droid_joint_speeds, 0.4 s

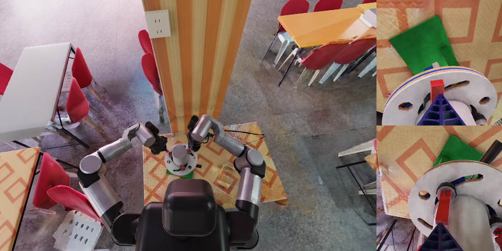R joints -85 -39 49 -85 -83 92 44, 426 -22 334, 9 17 -98, -95 -30 -13, 0. L joints -90 66 -81 -94 104 64 -13, 427 135 281, 10 -23 -97, 81 -55 22, 0. Camera 37 -32 1314, 48 2 -88, 0 -100 -2

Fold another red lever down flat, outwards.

[-0.09, -0.03, 0.12, 0.02, -0.13, -0.10, 0.01, 1.00, 0.00, 0.00, 0.00, 0.00, 0.00, 0.00, 0.00, 1.00]
